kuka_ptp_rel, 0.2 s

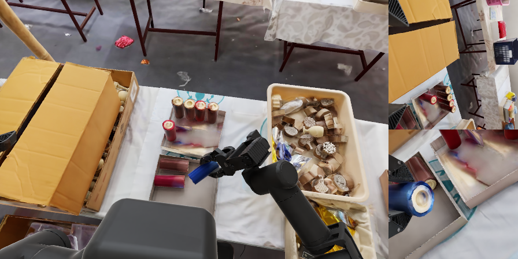R joints -21 -40 33 -118 -155 9 -82, 349 -53 113, -1 51 -86, -57 -71 -41, 43. L joints 64 49 120 -135 84 76 -42, 266 435 446, 75 -32 -58, -39 -92 1, 108. Camera 99 -52 923, 44 9 -89, 20 -98 0

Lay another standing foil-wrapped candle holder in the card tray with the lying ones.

R: PTP_REL {A1 -0.70, A2 1.82, A3 1.23, A4 -1.45, A5 1.13, A6 -10.50, A7 -3.76}
R: GRIP(25.8)
